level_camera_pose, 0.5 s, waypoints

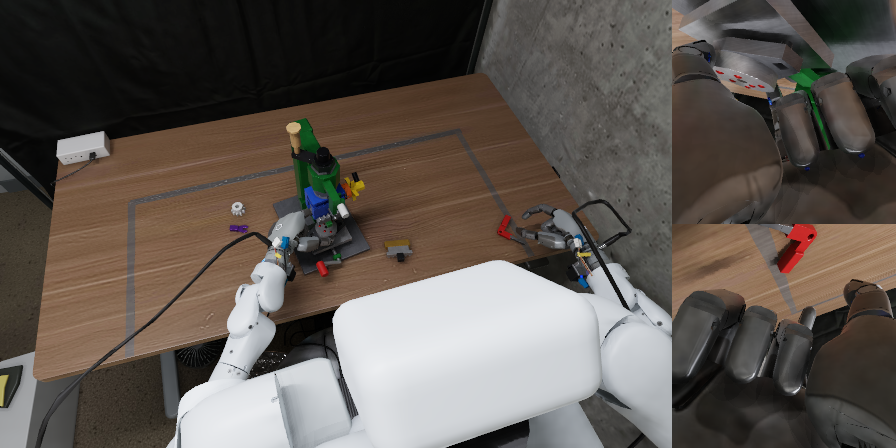R 473 902 576, -59 71 38, -55 0 -84, 33, tips -64 -141 233, -60 -184 233, -30 -144 134, -9 -147 131, 10 -154 122. L -33 931 576, 61 74 28, -42 0 91, 53, tips -66 137 225, -67 205 227, -30 153 127, -9 155 124, 10 161 115. Camera 993, 0 84 54, 100 0 0
R618725394441571538445500416033t500500500i500500500m500500500r500500500l500500500 L492733394561574528458500591053t500500500i500500500m500500500r500500500l500500500

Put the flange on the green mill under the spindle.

R618725394441571538445500416035 L492736393560576525458503591009
